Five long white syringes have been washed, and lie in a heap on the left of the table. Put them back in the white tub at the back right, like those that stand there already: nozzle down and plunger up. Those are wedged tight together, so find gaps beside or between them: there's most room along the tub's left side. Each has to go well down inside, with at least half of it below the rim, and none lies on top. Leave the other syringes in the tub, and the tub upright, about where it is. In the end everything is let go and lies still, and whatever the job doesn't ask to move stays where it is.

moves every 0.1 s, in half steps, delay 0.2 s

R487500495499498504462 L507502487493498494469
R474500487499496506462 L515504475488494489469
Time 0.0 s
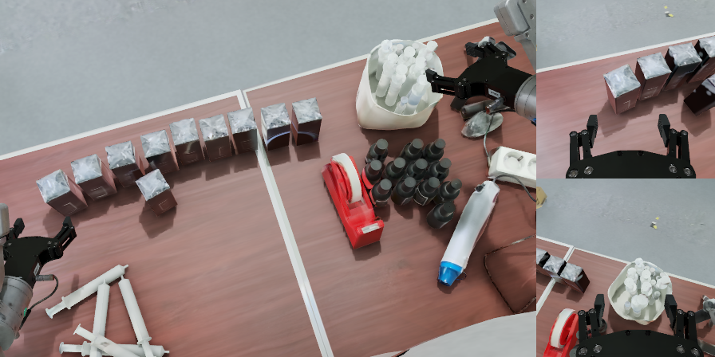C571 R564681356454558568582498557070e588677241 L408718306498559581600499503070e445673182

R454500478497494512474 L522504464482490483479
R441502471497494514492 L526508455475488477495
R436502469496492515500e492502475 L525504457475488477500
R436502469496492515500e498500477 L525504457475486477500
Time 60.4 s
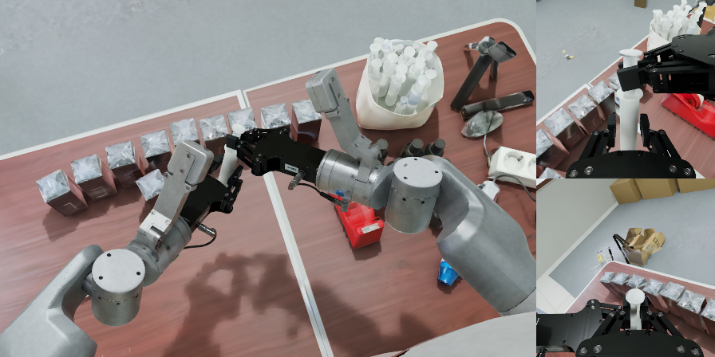C571 R483683327412524542548546575010e599674245 L484698323545547576586500449027e408649209

R504500501 L493492488500502500511
R507500504502502499490 L486486476500502500511
R515500508503504497490 L475494469499498498507
R520500511503504495490 L471504468495496495500
R527500515506506493490 L468516473482490489500
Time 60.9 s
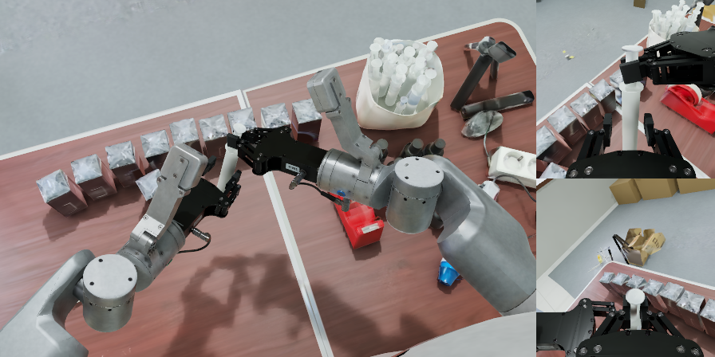C571 R485683328413524543549545574010e600673245 L481696319545547576586499449038e407647206

R530500518506508493490 L471520478473484483500
R530500518506506493490 L471520482473482483500
R530500518506506493490 L470522482471480482500
R532500519506508493490e507498489 L469522484471478482500
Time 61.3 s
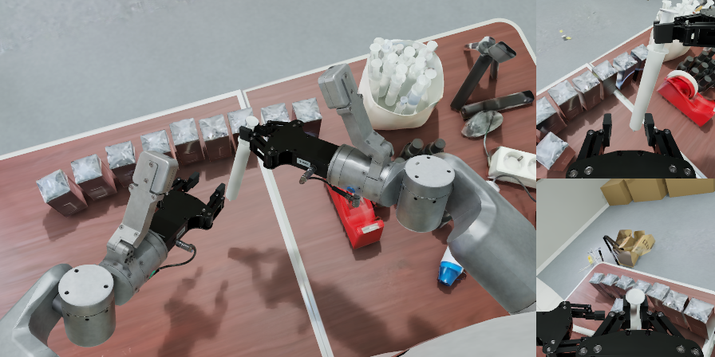C571 R489682331415526547553541574010e602673244 L475699315544553573589485457038e405644202

R530500518506508493490e505500487 L471522484473480485500
R530498518506506493490 L470524482473478485500
R530498518506506493490 L467524483473476485500
R532500519506508493490 L470526482473476485500e505510487
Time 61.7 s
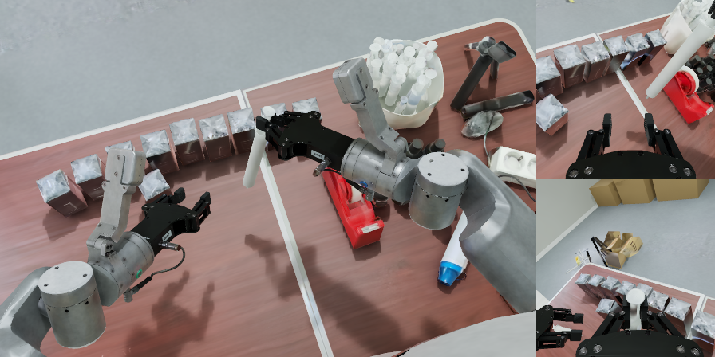C571 R496682335419527552559535573010e604672243 L469703311540563566591464480038e405644200

R531500516506508493490 L469524484475476485500e507512487
R531498516506506493490 L473524483475476485500
R530498518508506494490 L471524482474474487500
R532498519508508492490 L471522484474474487500
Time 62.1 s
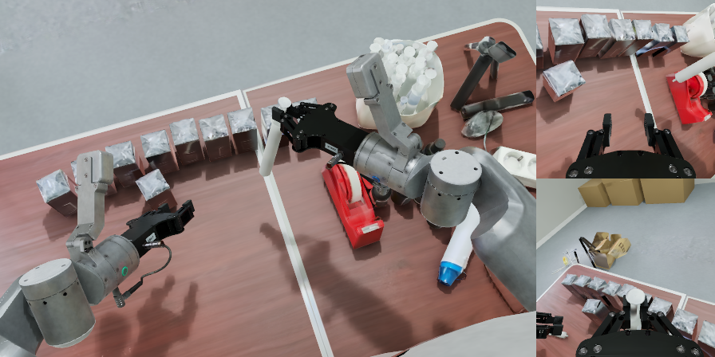C571 R501681338423529557563529572010e606671243 L462708308536572560588453505038e405645198

R532500519506508491490 L473524485474472487500
R530498518506506493490 L471524484476472488500
R532500519506506493490 L473522485478472488500
R532498519506508493490e504500491 L469522484478470490500
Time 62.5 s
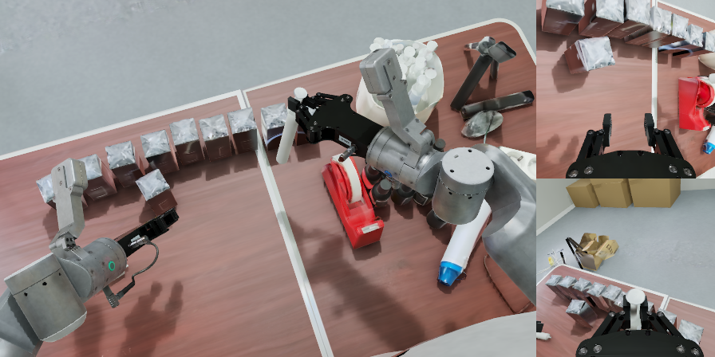C571 R507680342427530562568523570010e609670242 L456713305531579552579448531038e406646198

R532498519506508493490e502500490 L473522485478470490500
R529498516506506493490 L473524485478470490500
R531500516506506493490 L473524485478468490500
R532498519506508493490 L471522484477468492500
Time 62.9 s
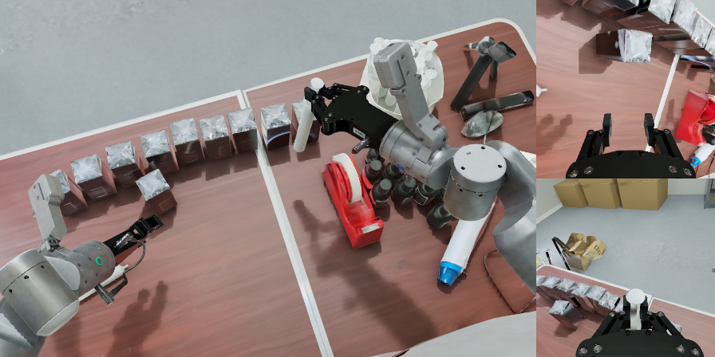C571 R513680345431530566572517567010e610669241 L450717301526585545566450556038e407647198

R532498519506508493490 L471522484479468493500e519526499
R530498518506506493490 L472522487481468495500e523532498
R530500518506506493490 L478526482479466493500
R532500519508508494490 L475524483479466493500
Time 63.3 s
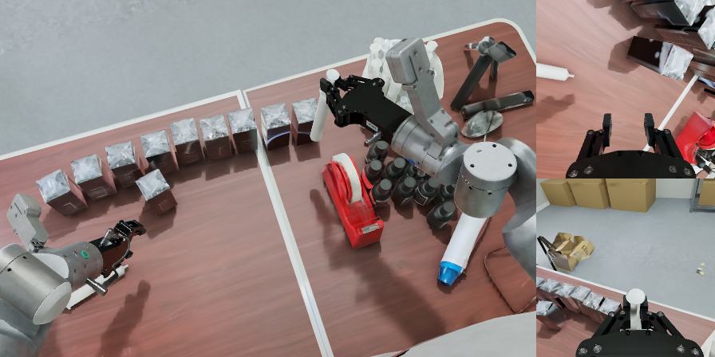C571 R519679349436530570576511565010e612668241 L443722298520591537548458577038e409650198

R532502519508508494490 L473522485481466495500
R533504517506508491490 L474522487482466497500e524528504
R532502519504508491490 L474520487482466497500e528530503
R530500518506506493490 L477524484483464496500
